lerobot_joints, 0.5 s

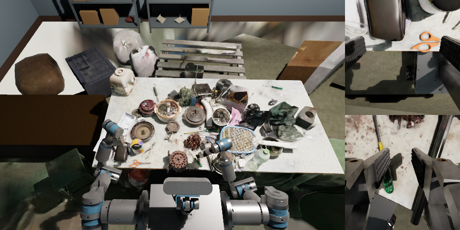R joints 128 -92 -109 -98 12 118 -3, 427 -148 61, 28 10 -95, 45 -89 4, 31. L joints -123 -80 110 -116 -31 140 -37, 417 395 148, 1 0 -100, -1 -100 0, 93. Camera -113 42 1372, 56 1 -83, 1 -100 -1
{"right_j1.pos": 128.1, "right_j2.pos": -92.2, "right_j3.pos": -108.6, "right_j4.pos": -98.4, "right_j5.pos": 11.6, "right_j6.pos": 117.5, "right_j7.pos": -2.5, "right_grip.pos": 33, "left_j1.pos": -122.8, "left_j2.pos": -79.8, "left_j3.pos": 110.4, "left_j4.pos": -115.8, "left_j5.pos": -30.9, "left_j6.pos": 140.2, "left_j7.pos": -36.7, "left_grip.pos": 99}

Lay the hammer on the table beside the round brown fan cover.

{"right_j1.pos": 118.0, "right_j2.pos": -86.9, "right_j3.pos": -114.4, "right_j4.pos": -107.9, "right_j5.pos": -0.9, "right_j6.pos": 103.4, "right_j7.pos": 11.1, "right_grip.pos": 35, "left_j1.pos": -122.8, "left_j2.pos": -79.8, "left_j3.pos": 110.4, "left_j4.pos": -115.8, "left_j5.pos": -30.9, "left_j6.pos": 140.2, "left_j7.pos": -36.7, "left_grip.pos": 99}
